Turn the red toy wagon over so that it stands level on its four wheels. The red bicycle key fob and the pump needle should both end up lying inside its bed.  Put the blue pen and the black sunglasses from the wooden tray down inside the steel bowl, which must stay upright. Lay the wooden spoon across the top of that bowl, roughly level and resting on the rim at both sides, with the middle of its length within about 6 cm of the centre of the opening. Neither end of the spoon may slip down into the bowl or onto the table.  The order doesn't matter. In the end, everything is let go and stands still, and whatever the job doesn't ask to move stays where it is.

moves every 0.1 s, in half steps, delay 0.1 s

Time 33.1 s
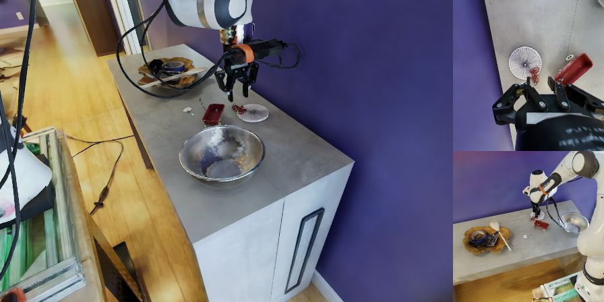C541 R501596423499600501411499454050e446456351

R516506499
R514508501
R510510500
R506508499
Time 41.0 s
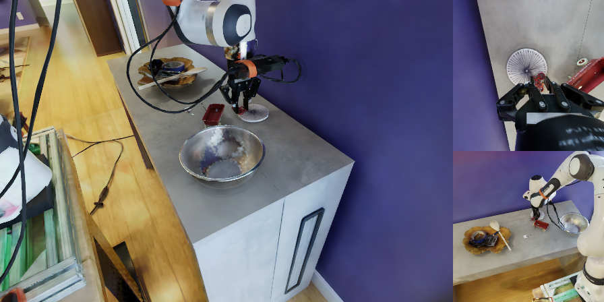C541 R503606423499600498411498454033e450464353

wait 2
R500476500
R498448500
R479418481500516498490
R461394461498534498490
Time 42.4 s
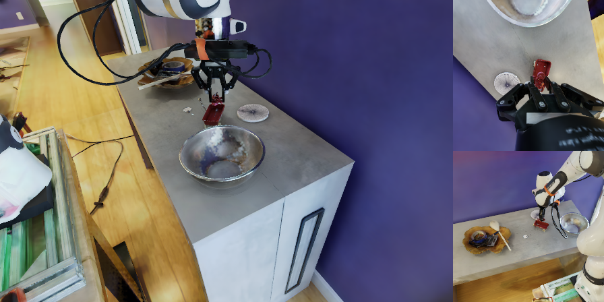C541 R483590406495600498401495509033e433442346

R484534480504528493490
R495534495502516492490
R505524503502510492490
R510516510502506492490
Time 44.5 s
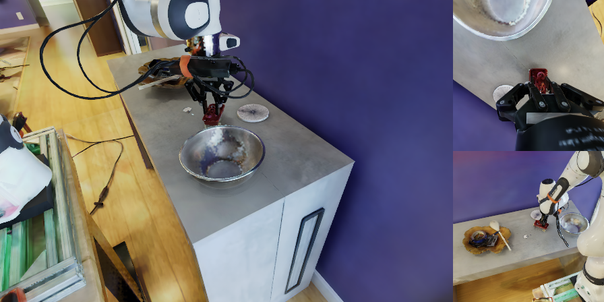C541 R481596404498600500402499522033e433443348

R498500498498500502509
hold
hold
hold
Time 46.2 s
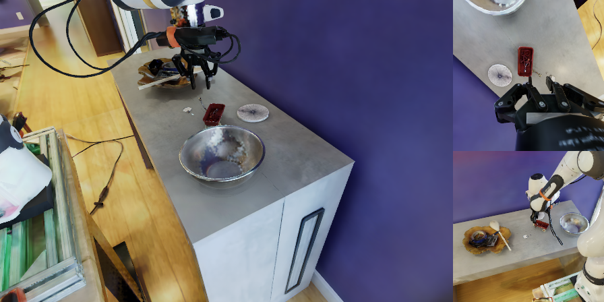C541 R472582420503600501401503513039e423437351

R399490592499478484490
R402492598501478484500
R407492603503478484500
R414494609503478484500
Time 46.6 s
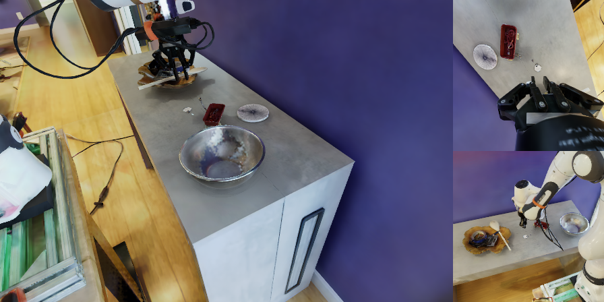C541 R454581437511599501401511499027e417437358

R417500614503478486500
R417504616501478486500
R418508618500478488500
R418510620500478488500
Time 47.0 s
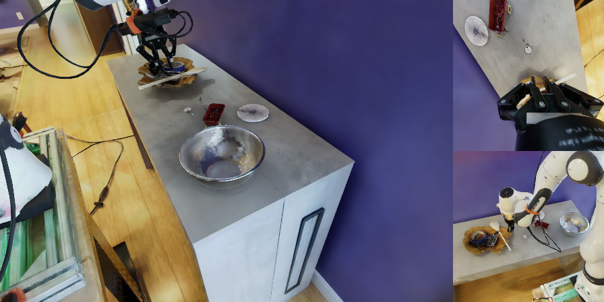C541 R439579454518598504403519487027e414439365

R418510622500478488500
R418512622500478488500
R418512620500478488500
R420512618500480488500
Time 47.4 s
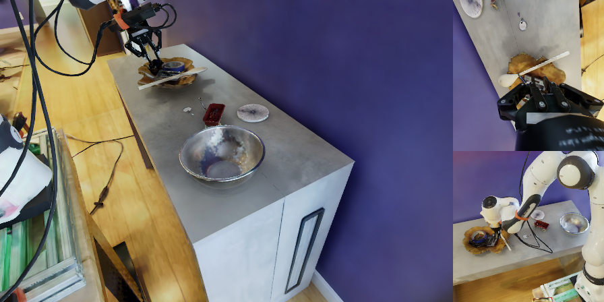C541 R425579471524597507406525476027e412444374

R433514605502482490500
R444514593502484490500
R458522573502486492500e481542553
R467530561501490494500
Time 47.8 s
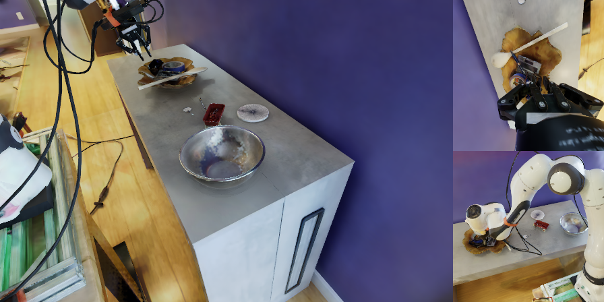C541 R415580485529595510410530468027e409450383

R473538550501492496500
R475542544501492496500
R485534532500494498500
R492524521
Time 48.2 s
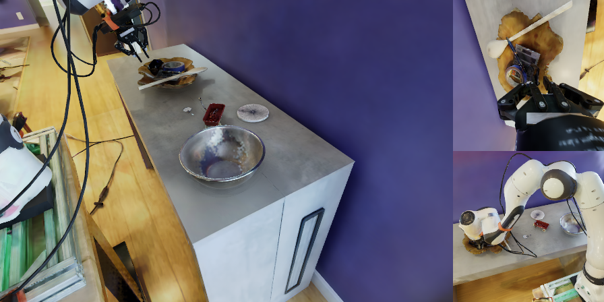C541 R411583490530595511412532465027e407454387

R498514512
R500506508
R499502506
R497502504
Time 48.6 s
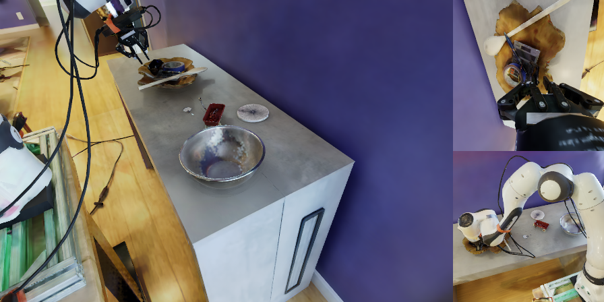C541 R411585492530595511412532464027e407456389

R498502502
hold
hold
hold
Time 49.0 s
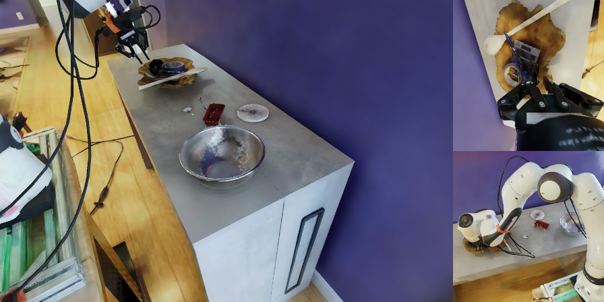C541 R411586492530595511413532464027e407457390

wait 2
R503516505500504500500
R505528507500506500500
R505532507500506500500
R505534507
R507530507
R506524509
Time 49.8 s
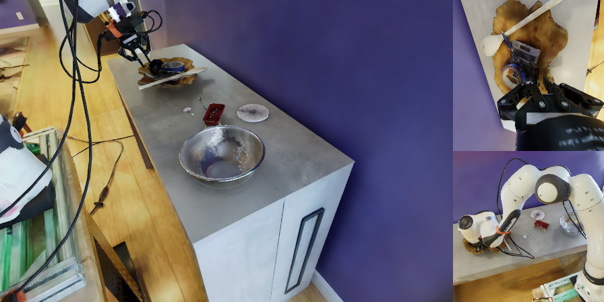C541 R412591492531595510412532465027e407459392

R504516509
R502514509
R503514507
R503516507
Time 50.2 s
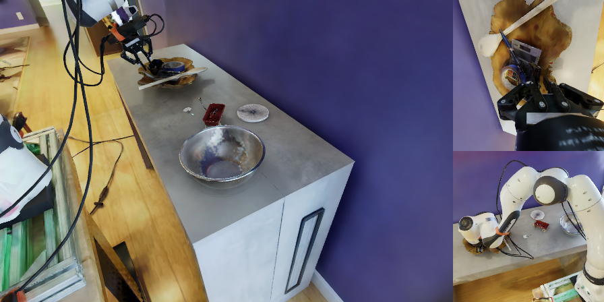C541 R413593493531595509412533466027e408462393

R503518507
R501514506
R499508506
R496504507
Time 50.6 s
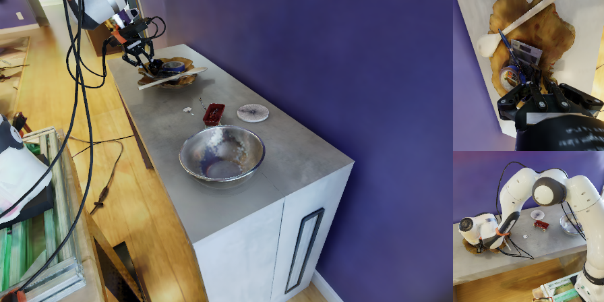C541 R414595493532594509412533466027e408463394

R494500507
R495500505
R495502505
R497502504
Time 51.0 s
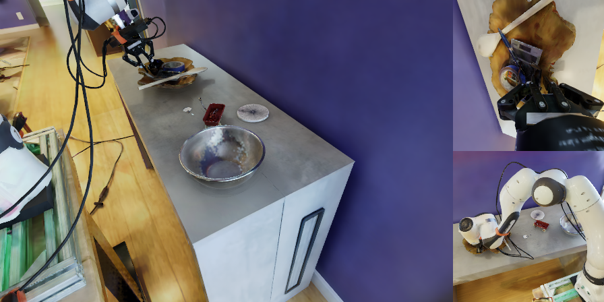C541 R414595493531594509412533466027e408463394

hold
hold
hold
R498500498500502500473
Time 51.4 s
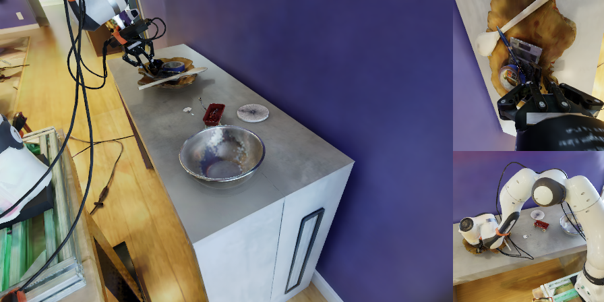C541 R413595494531595510412533466027e408463394

R498500498500502500473
R498500498500500500476
R498500498500500500487
R500500498500500500494
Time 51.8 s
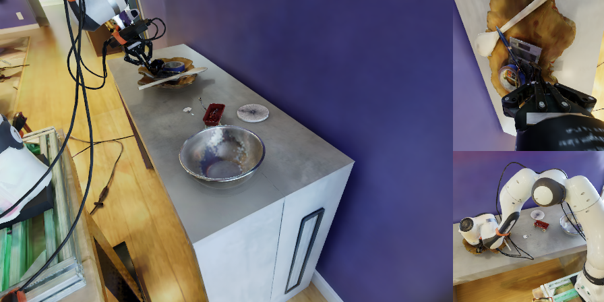C541 R413595494531595510411533467005e408463394

R500498498500500500494
R500498498500500500494
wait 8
R500470498
R500442498
R511410478
R518386455497502504494
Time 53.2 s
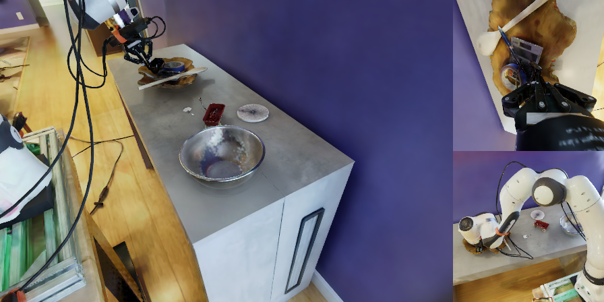C541 R414593495531594512412533467005e408462393

R535384411493502505494
R548388377491500506494
R560418349490500508494
R561446333490500510494
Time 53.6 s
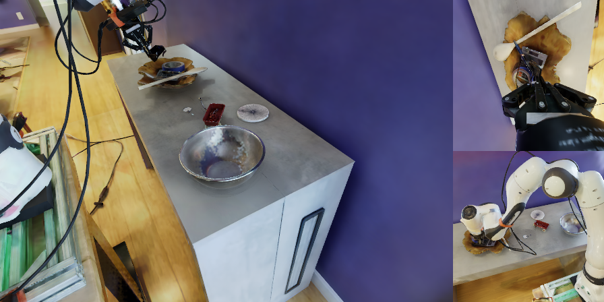C541 R420577486529595511410531470005e409450382

R560470327492500511494
R558484328493500513494
R557486332493500513494
R556484336494498511494
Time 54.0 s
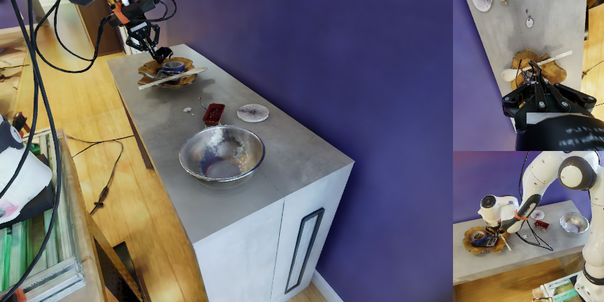C541 R430575466525596508408526472005e410440370

R557482340496498509494
R555480342496498509494
R557480344496500509494
R559480345496500509494
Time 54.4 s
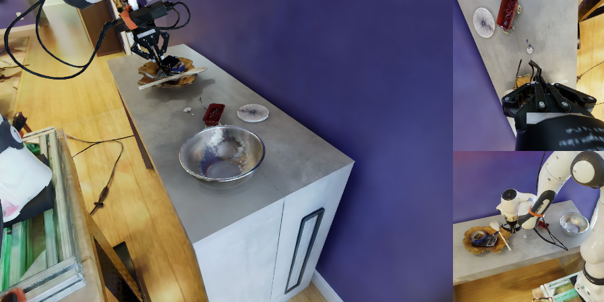C541 R440575444519598505406520473005e408434358

R562480347496498507494
R564482348498498508494
R564482350499498506494
R566484350499498506494
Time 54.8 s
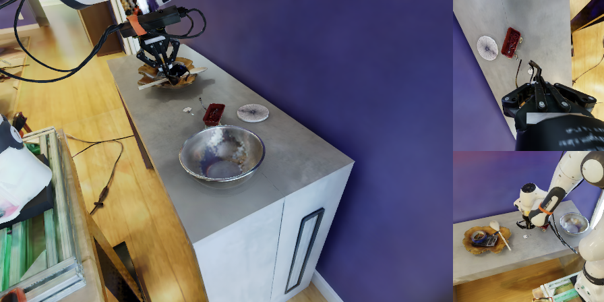C541 R450575423514599503404514475005e404429349

R565484352499498506494
R565484354499498506494
R564486356498498508494
R564486358498498508494
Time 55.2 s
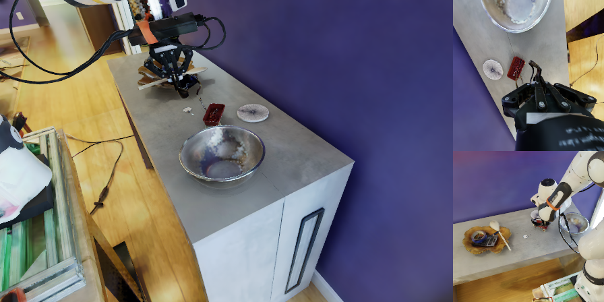C541 R461574401510600502403510477005e400427343

R564488358498498508494
R564488358496498509494
R562490358496498511494
R560490359496498511494
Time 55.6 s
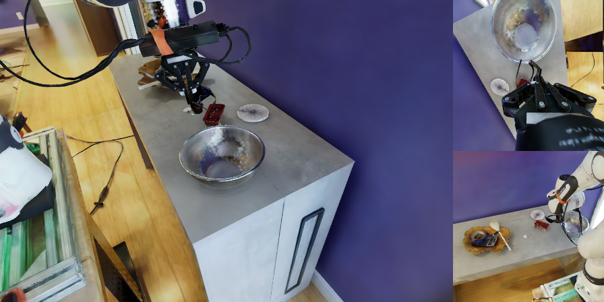C541 R473574377507600501402507479005e400427338

R558488369498498512495
R557488381498498512494
R550496404500498512494
R544508423500496512494
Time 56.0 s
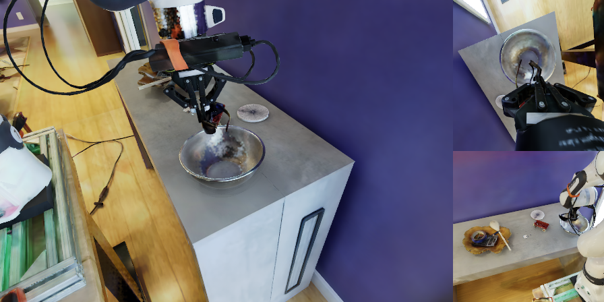C541 R482573357504600499402504481005e402427334

R533534448500496512495
R528554465500496512495
R520572484500496510495
R520582494501494506495
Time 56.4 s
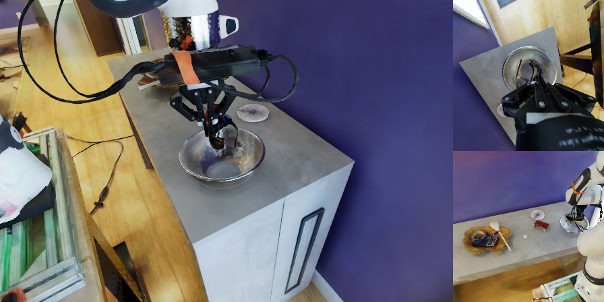C541 R484577349501600498402500482005e406428334

R518588500501494504494
R516590501501494504495
R518582502502496502494
R518576502
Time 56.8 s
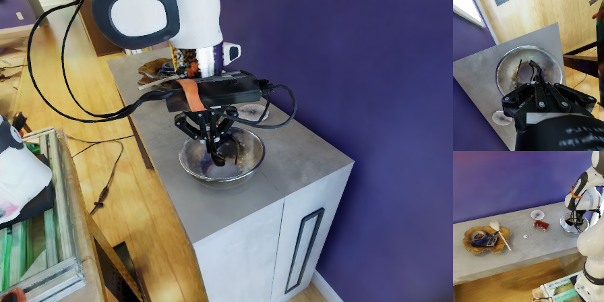C541 R484589349499600498402499481005e418432336

R520554502
R518534502
R518516502
R518506502
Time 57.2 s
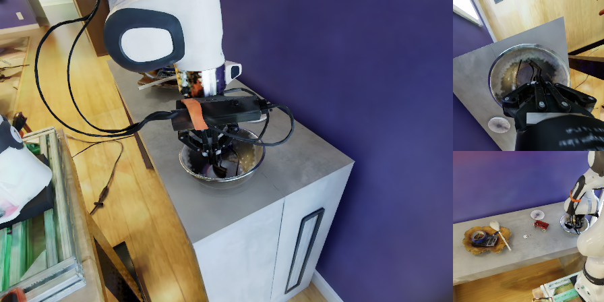C541 R484595349499600498402499481005e425436338

R516504501
R514504501
R512506500
R506506499
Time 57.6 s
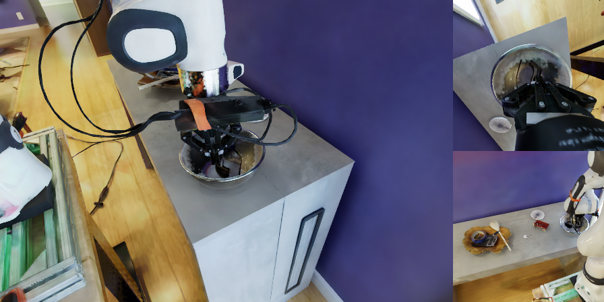C541 R486595349500600498402499480005e426436338

R502506502
R499502504
hold
hold
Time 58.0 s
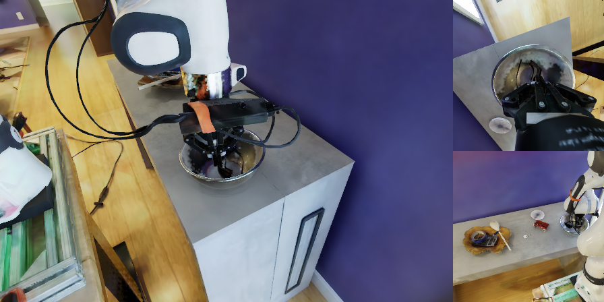C541 R487596349499600499402499480005e427437338

R496498499
R496498497
R496498497
R496498497
R496498499
R498496500
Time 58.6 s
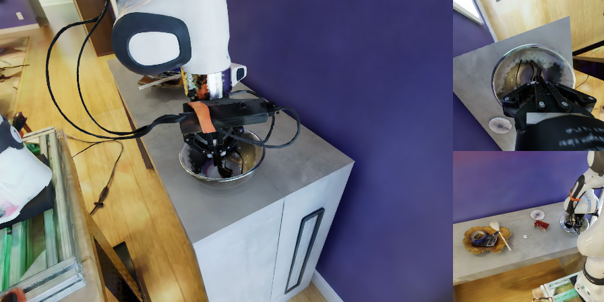C541 R486596349499600499402499480005e427437338

hold
hold
hold
hold
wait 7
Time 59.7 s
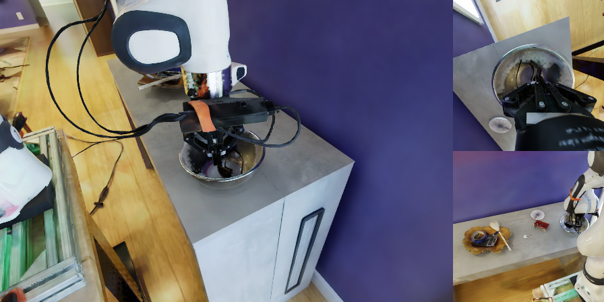C541 R487596349499600499402499480005e427437338

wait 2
R498502500500500500517
R498502500500500500517
R498502500500500500515
R498502500500500500505
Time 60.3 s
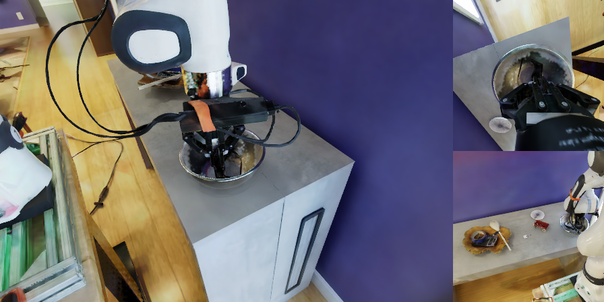C541 R487596349499600499402499480022e426437338

hold
hold
hold
hold
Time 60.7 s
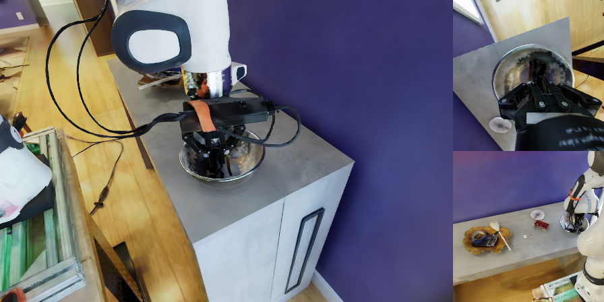C541 R486596349499600499402498480022e425436338

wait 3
R500462500
R500422500
R496402511500498500500
R491394525
R474418558500492498500
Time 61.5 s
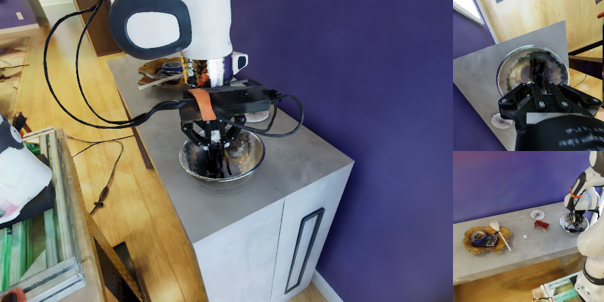C541 R487589350498600498402498479022e421433337

R460448586500490500500
R445476617500488500512
R439492638500486500512
R439498649500486500509
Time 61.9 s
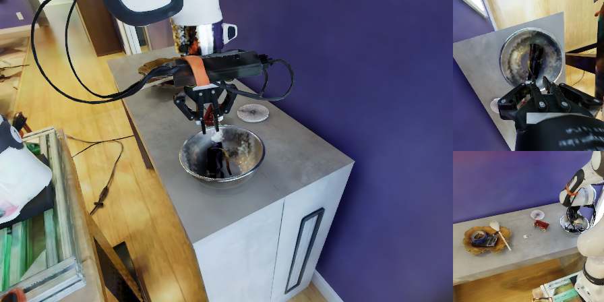C541 R481581365499600499404498471034e411429338

R443498649498486500500
R447498646498486500500
R452498645498486500500
R457498648498486500500
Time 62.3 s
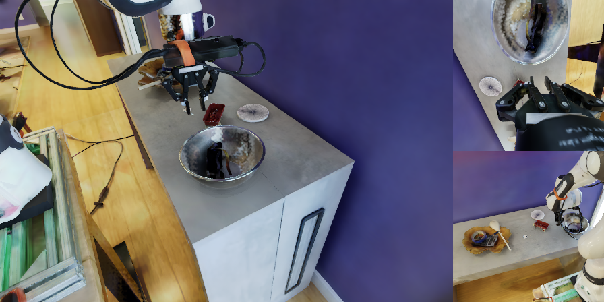C541 R471580387499600500408499462034e409429343

R460502653498488500500
R461508657498488502500
R461512659498486502500
R461514659498486502500
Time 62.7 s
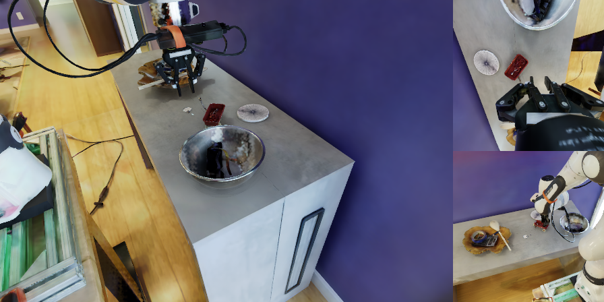C541 R463578406499600500411499454034e408430348

R461516661498486502500
R460518663498486502500
R462518666496486501500
R462518666496488501500
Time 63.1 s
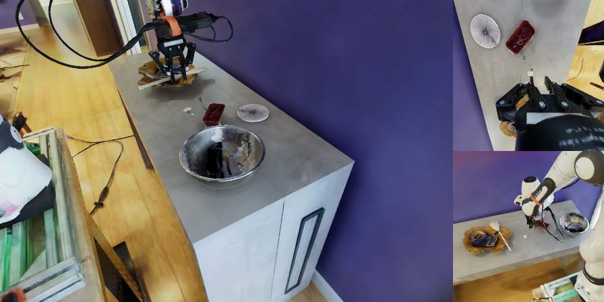C541 R455578427499600500416499446034e411434355

R461518668498488502500
R461520670498488502500
R459522669498486500500
R462524664496488499500
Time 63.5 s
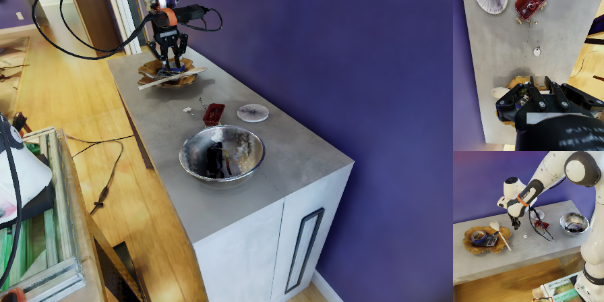C541 R446577452499600500422499437034e414440366

R464524656496488499500
R472528635498492500500
R480530614498494500500
R486542597498496500500
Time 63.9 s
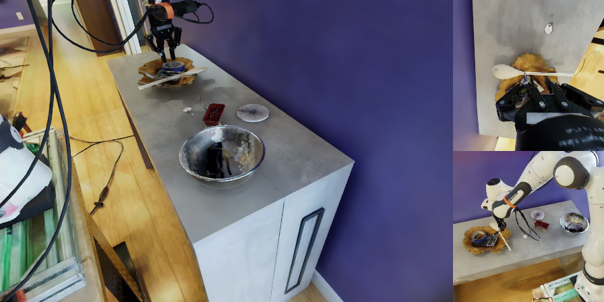C541 R440578469499600499427499432034e416446374

R488552587496496499500
R490560578
R490564569496500497500
R495554552
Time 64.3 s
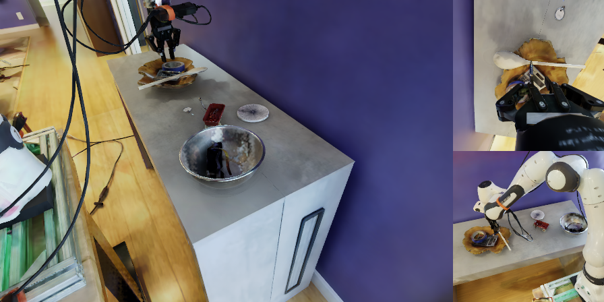C541 R437583480498600499430498428034e418453381

R501540537
R507528524
R509518518
R509516514499504496500
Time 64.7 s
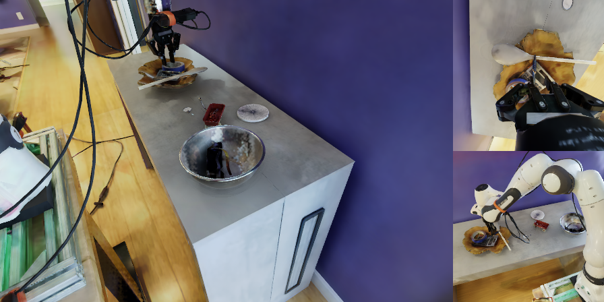C541 R437586483498600499430498428034e419458385

R505516513
R502514509
R499510504
R500504502
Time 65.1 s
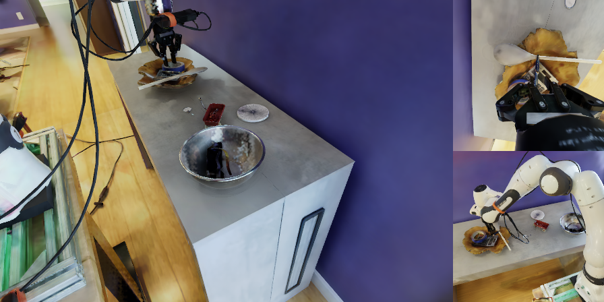C541 R437588484499600498429498429034e419459386

hold
R500496498
R500496498
R501496496
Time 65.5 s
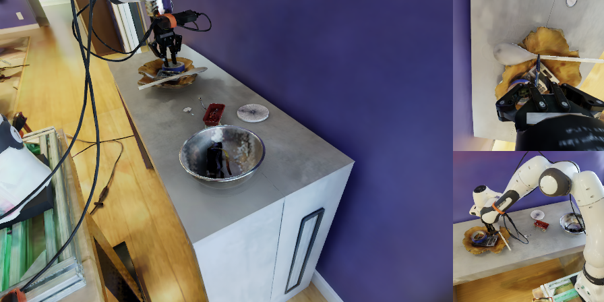C541 R437588485500600498429499429034e419460387

R499496496
R499496496
R499496496
R499496496
R499496496
R499496496
R499496496
R499496496
R499496496
R499498496
R499498496
R499500496
R499500496
hold
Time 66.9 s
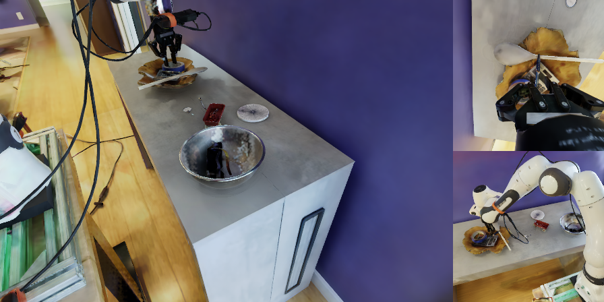C541 R437588485500600498429499429034e419460386

hold
hold
hold
hold
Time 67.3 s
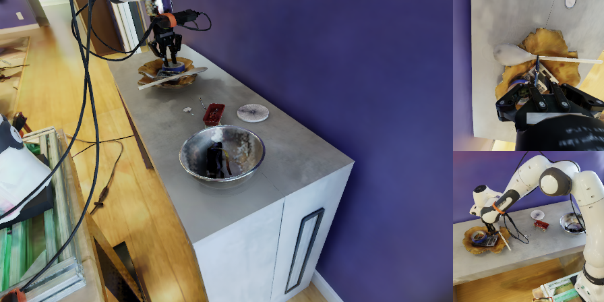C541 R437588484500600498429498429034e419459386

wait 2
R502516500500502500500
R504530499500504500500
R504534499
R505540503
R506542509
R505542513
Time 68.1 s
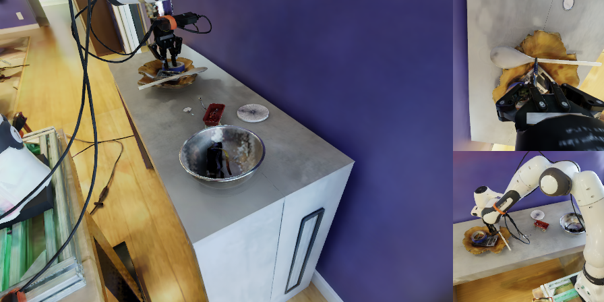C541 R437590482499600496429497430034e419460386

R505536517504504499500
R506536520504504499500
R506534520504504499500
R508536522504504499500
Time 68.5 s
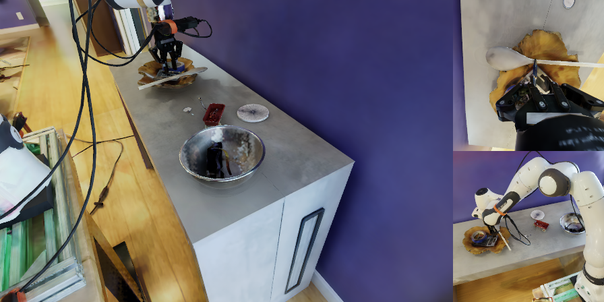C541 R437593481498600496429496430034e420461387

R508538522505504497500
R507534524505504497500
R507528524505504497500
R507522526505504497500
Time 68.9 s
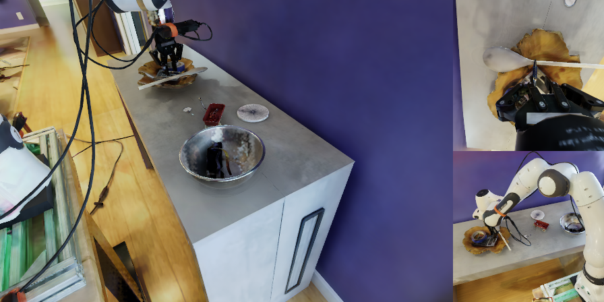C541 R437595481498600496429496430034e421462388

R509520526505504497500
R509518526507504497500
R509518526507504497500
R507518524
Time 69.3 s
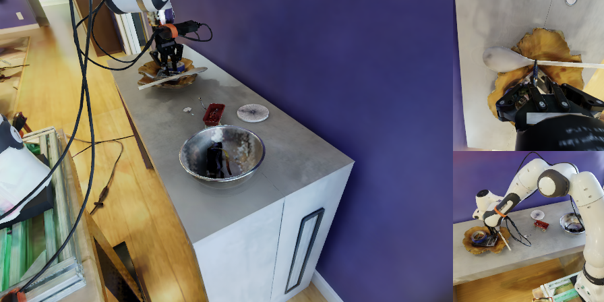C541 R438596482499600497428497430034e421463388

R505514517
R501510513
R501502506
hold
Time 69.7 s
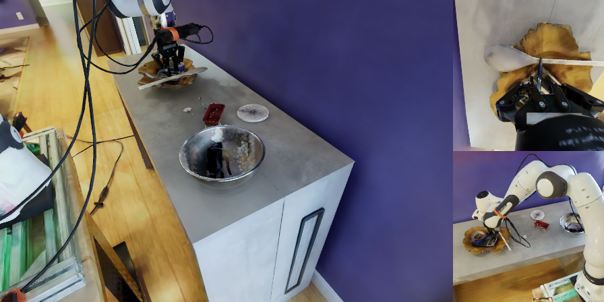C541 R438598484499600498427498431034e421465389

R500496498
R501496496
R499496496
R499496496
R499496496
R499496496
R499496496
R499496496
R499496496
R499496496
R499496496
R499496496
R499498496
R499498496
R499498494
R499500494498500500466
